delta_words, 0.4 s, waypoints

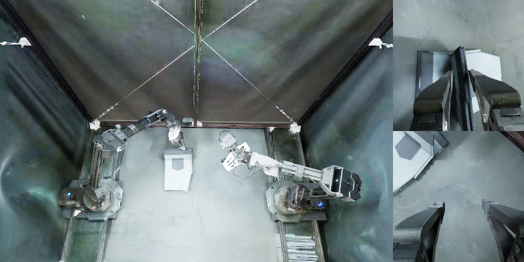R 156 1052 396, -40 82 40, 72 2 69, 46. L -44 1156 484, 50 70 -51, -4 -58 -82, 19. Camera 1247, 2 89 45, 100 -2 0

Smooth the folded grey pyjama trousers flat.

R right 0 open 1 L right 5 up 2 away 1 cw 1 tipright 1 open 33
